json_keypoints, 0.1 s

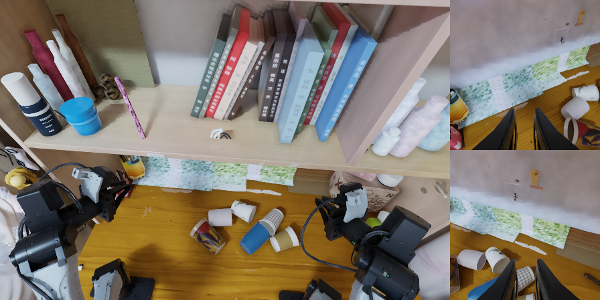R 184 -271 349, 85 40 -34, 42 -91 -3, 19. L 182 266 352, 85 -40 -33, -43 -90 0, 18. Camera -130 -31 868, 67 5 -74, 8 -100 1
{"right": {"points": [82.5, -319.8, 389.4, 176.4, -254.0, 349.1, 192.5, -288.9, 348.2]}, "left": {"points": [79.3, 314.4, 392.0, 173.5, 248.8, 352.4, 189.7, 282.9, 352.4]}}

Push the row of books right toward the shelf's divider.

{"right": {"points": [81.3, -295.4, 422.5, 172.8, -220.0, 401.8, 184.2, -236.4, 401.7]}, "left": {"points": [80.0, 292.9, 423.1, 171.4, 217.2, 402.5, 182.8, 233.7, 402.4]}}
